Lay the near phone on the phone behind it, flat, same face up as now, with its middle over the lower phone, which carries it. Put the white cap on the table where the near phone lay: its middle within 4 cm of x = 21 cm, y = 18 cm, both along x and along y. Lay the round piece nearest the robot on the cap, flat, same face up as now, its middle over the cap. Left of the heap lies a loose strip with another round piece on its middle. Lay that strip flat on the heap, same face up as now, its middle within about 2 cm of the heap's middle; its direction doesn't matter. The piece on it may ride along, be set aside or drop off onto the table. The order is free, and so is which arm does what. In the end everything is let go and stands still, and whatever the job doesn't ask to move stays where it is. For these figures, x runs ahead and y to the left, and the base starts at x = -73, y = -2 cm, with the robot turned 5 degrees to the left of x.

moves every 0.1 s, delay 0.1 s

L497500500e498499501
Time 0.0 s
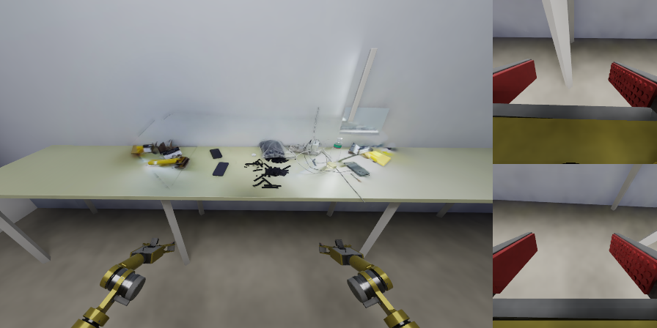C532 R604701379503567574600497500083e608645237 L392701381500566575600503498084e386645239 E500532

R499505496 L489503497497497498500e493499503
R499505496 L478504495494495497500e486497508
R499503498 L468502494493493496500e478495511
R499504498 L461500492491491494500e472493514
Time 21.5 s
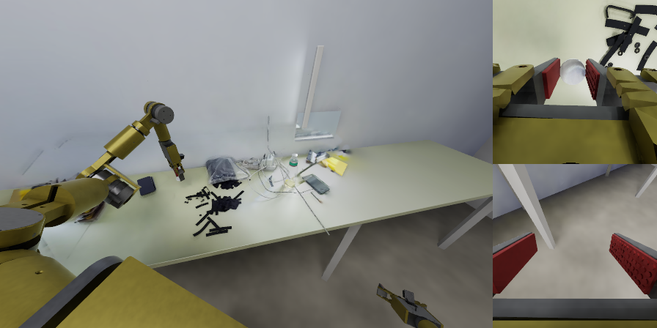C534 R656712324532567567591496460083e601645194 L415635419504600509570503429032e379584353 E524534

L498505496500502500500e497505497
L493514485499507500500e491515491
L487524470497512500500e484526483
L479530458496515501500e478532476
L473531452497517502500e474534470
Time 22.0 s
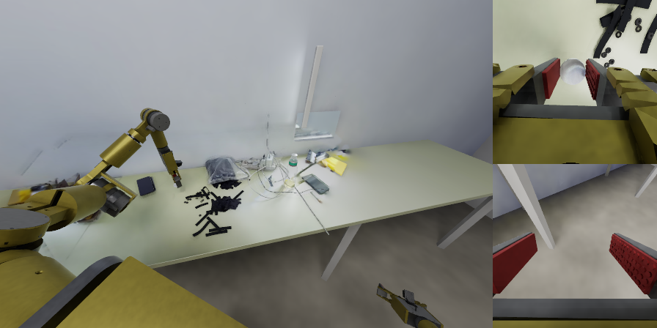C534 R656712324532567567591496460083e601645194 L411643407505600505557501418032e374592347 E524534

L469527450497518503500e472531466
L469521453498516504500e474524468
L474515462499513503500e479517473
L483509476499508502500e487509483
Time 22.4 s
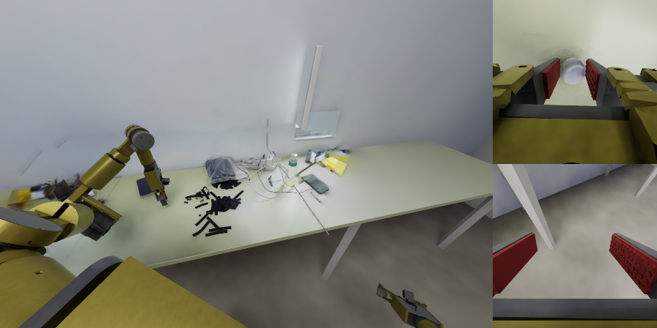C534 R656712325532567567592496460083e601645194 L399652389501600501536501407032e365602336 E524534

L493503490499503501500e495503494
L499501498
hold
hold
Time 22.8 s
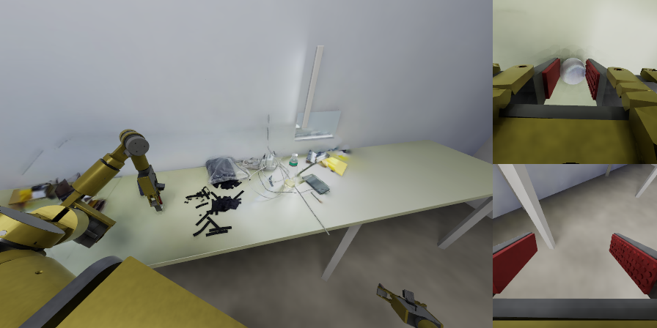C534 R656712324532567567591496460083e601645194 L397653386500600500533500406032e362604332 E524534

hold
L500504500
L500509500500499501500
L500509500
L501507500
L500503500500500500517
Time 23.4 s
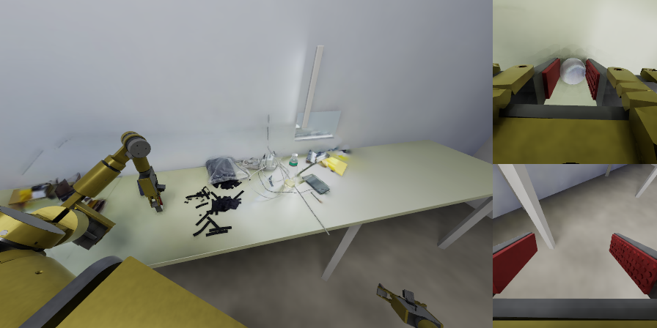C534 R656712324532567567591496460083e601645194 L397655387499600501534501406032e362605332 E524534

L500501499500500500517
L500500500500500500513
hold
hold
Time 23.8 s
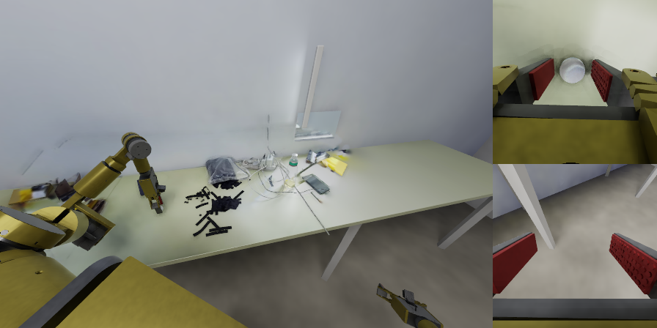C534 R656712324532567567591496460083e601645194 L397656386499600500534501406047e363604333 E524534

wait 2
L511482498500505500500
L522464496500510500500
L534461497501514500490
L542465495501517500490
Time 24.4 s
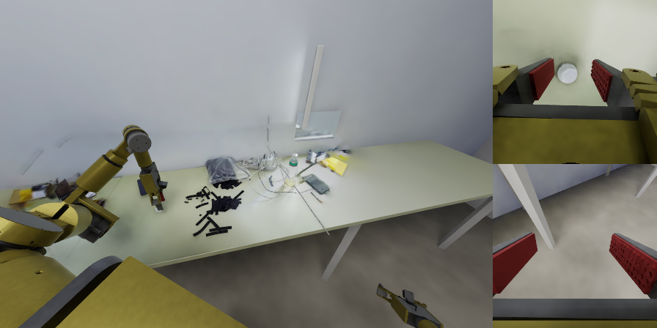C534 R656712324532567567591496460083e601645194 L405645385499600500522501402045e367600338 E524534

L545466494500519499486
L545466495500519499495
L545466495501519500490
L545466494501519500493
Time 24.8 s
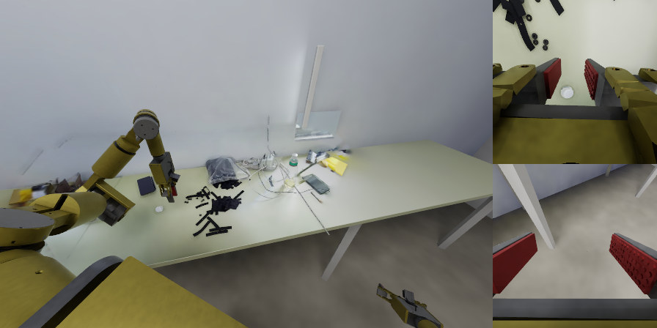C534 R656712324532567567591496460083e601645194 L424631382499600500494500400028e378594349 E524534

L526480497500511499500
L508494500
hold
hold
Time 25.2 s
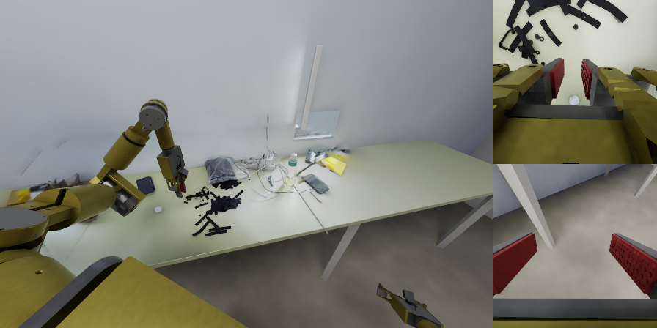C534 R656712324532567567591496460083e601645194 L431626381500600500484500401022e385590353 E524534

hold
L504506500501501500500e499501500
L514520501501506501500e497502499
L524538501500512501500e495503498
L529551497499516501500e493504497
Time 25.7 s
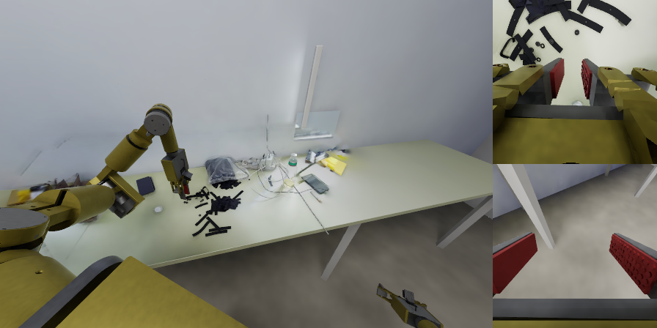C534 R656712324532567567591496460083e601645194 L437634382500600502475502403022e384590353 E524534

L527556492499517501500e493505497
L520551490499515500500e493505496
L511534491499509500500e495504497
L503514496500503500500e498502499
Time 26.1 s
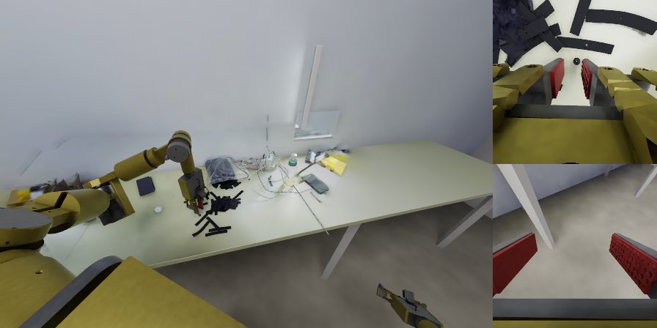C534 R656712324532567567591496460083e601645194 L447654378500600500456500410022e381592352 E524534

L500503499
hold
hold
hold
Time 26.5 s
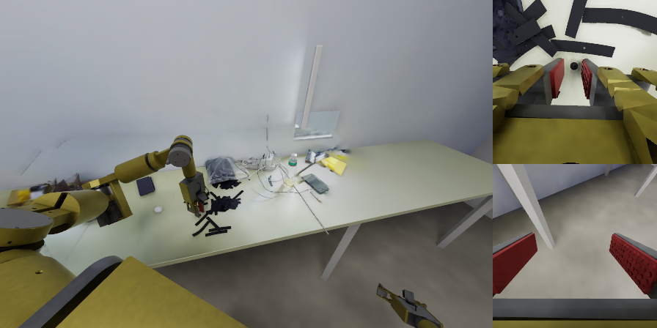C534 R656712324532567567591496460083e601645194 L446655378500600501455501411022e381592351 E524534

L500501500
L500502500
L500502501
L500503501
L501503500499500501500
L501502500
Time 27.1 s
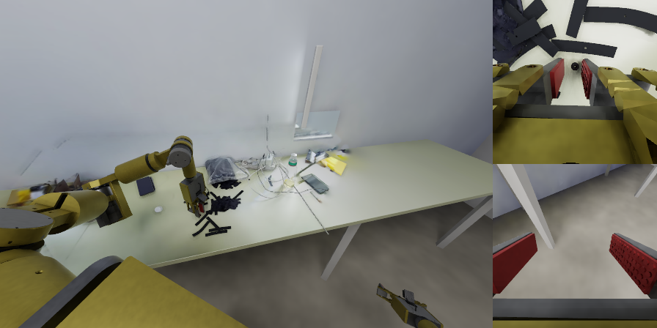C534 R656712324532567567591496460083e601645194 L446656379500600500455500410022e381593351 E524534

L501502500
L500503500
L500503500
L500503500
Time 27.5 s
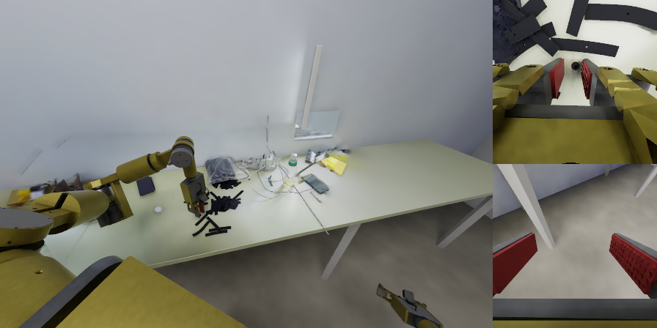C534 R656712324532567567591496460083e601645194 L446656379500600500455500411022e381593351 E524534

L500502500e496496500
L500502500e496496501
L500500500
L500500500
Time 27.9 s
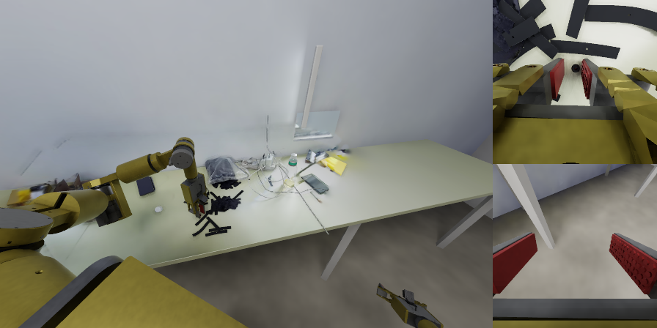C534 R656712324532567567591496460083e601645194 L447657378500600500455500411022e381592351 E524534

hold
L500500500
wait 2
L500502500
L500503500
L500501500500500500495
L500501500500500500495
L500500499500500500495
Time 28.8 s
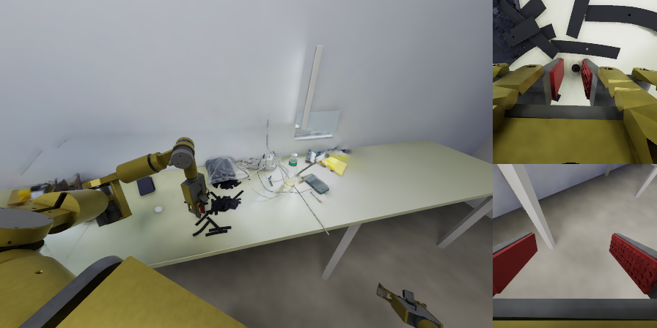C534 R656712324532567567591496460083e601645194 L447657378500600500455500411017e381592352 E524534

L500500499500500500495
L500499499500500500495
L500500500500500500495
L500500500500500500495
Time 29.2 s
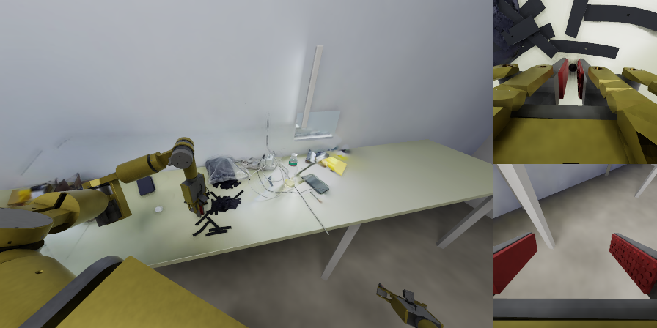C534 R656712324532567567591496460083e601645194 L447657378500600500455500411011e381592352 E524534

L500500500500500500495
L500500500500500500495
hold
hold
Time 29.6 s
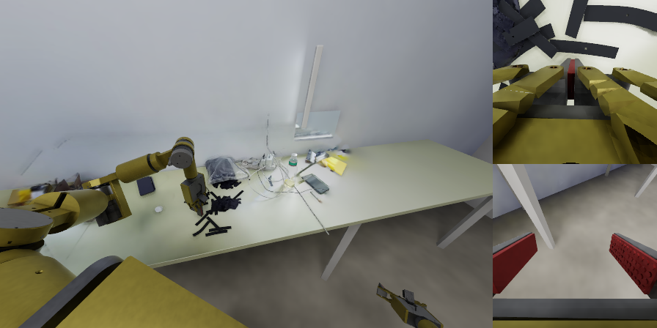C534 R656712324532567567591496460083e601645194 L447657378500600500455500411000e381592352 E524534

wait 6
L500499500500500500526
L500498500500500500526
L500495500500500500522
L500492500500500500505
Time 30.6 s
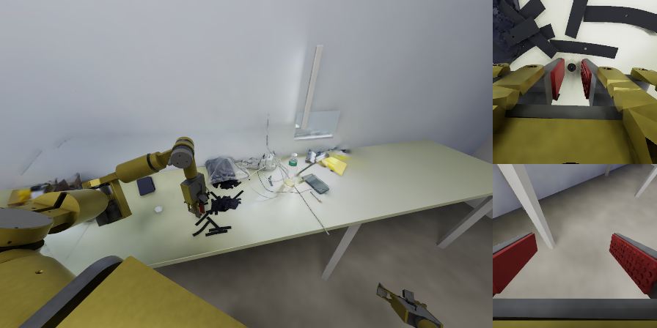C534 R656712324532567567591496460083e601645194 L447656378500600500455500411026e381591352 E524534

L500494500
hold
hold
hold
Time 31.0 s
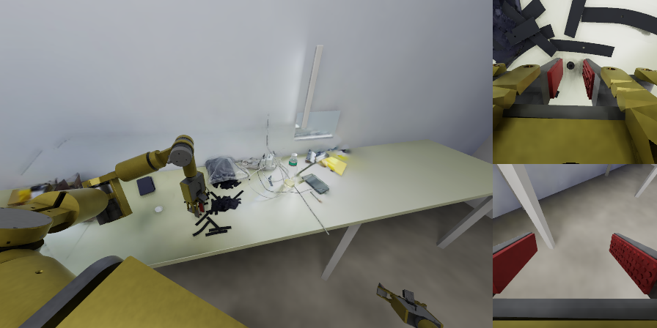C534 R656712324532567567591496460083e601645194 L447655378499600500455499411026e381591352 E524534

L501500501500495500500
L502500502500489500500
L501501502500490500500
L501501502500490500500
L501500502501488500500
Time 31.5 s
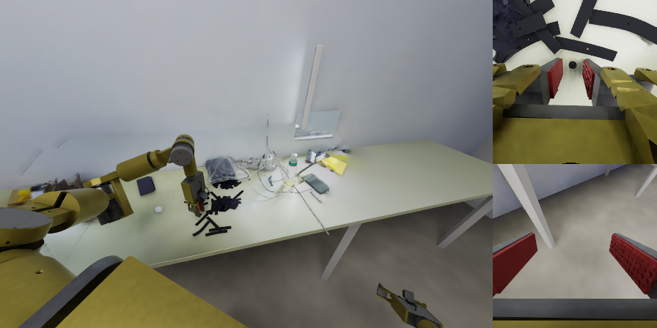C534 R656712324532567567591496460083e601645194 L447655379499600500470500405026e382591352 E524534

L501500501501490500500
L501500500500496500500
hold
hold
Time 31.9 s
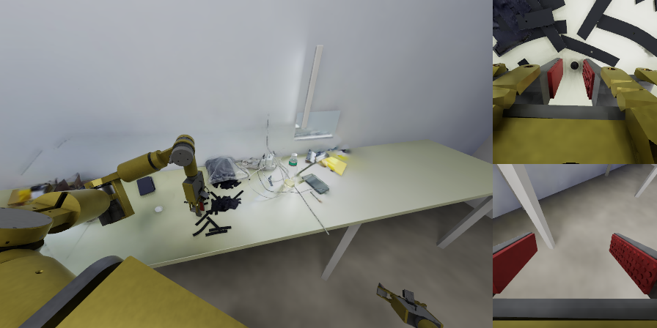C534 R656712324532567567591496460083e601645194 L447655379499600500478500402026e382592352 E524534

hold
L500501500
L500502500
L500503500
L499503500
L499503500500500499500
L500503500
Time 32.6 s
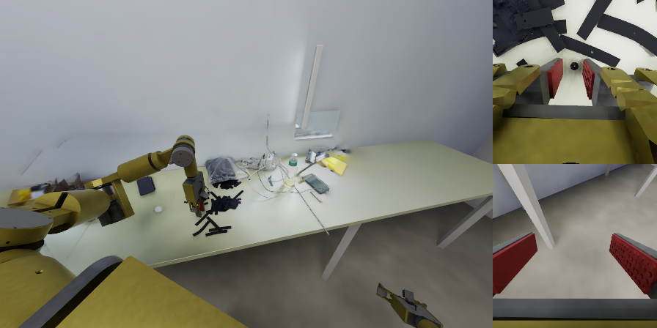C534 R656712324532567567591496460083e601645194 L447656379500600500478500402026e382592352 E524534

L500503500
L500502500
L500502500
L500503500
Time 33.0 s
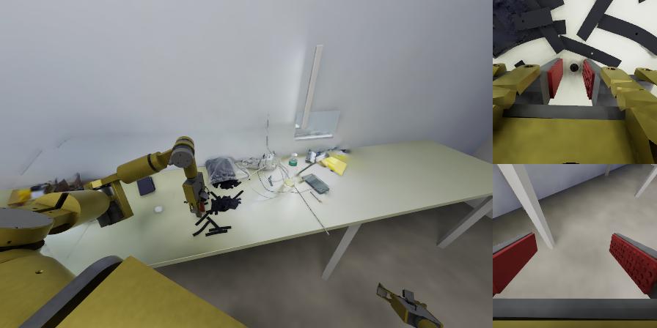C534 R656712324532567567591496460083e601645194 L447656379500600500478500402026e382593351 E524534

L500503500
L500503500
L500503500e498496501
L500500500
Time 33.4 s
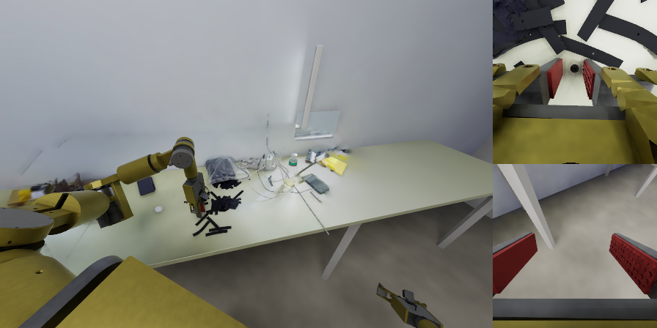C534 R656712325532567567592496460083e601645194 L447657379501600501478501402027e381593351 E524534

L500500500
L500500500
L500499500
L501499500
L500499500
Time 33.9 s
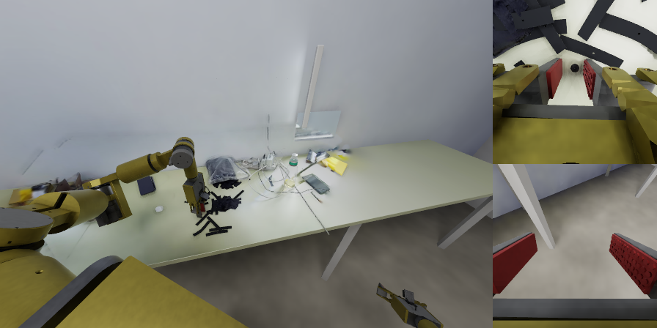C534 R656712324532567567591496460083e601645194 L447657379501600501478501402027e381592351 E524534

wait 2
L500501500
L500502500
L500502500
L500502500500500500495
L501501500500500500495
L500500500500500500495
L501500500500500500495
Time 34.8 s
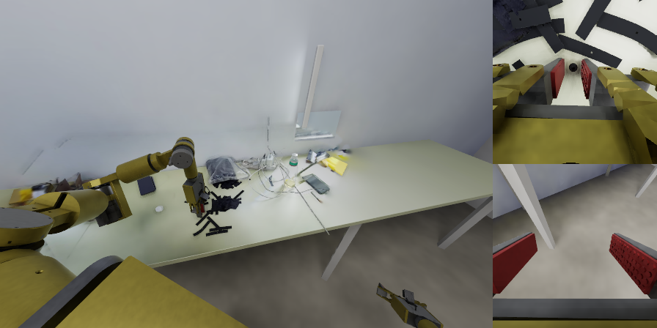C534 R656712324532567567591496460083e601645194 L448657379501600501478501402021e381592351 E524534

L500498499500500500495
L500500500500500500495
L500501500500500500495
L500500500500500500495
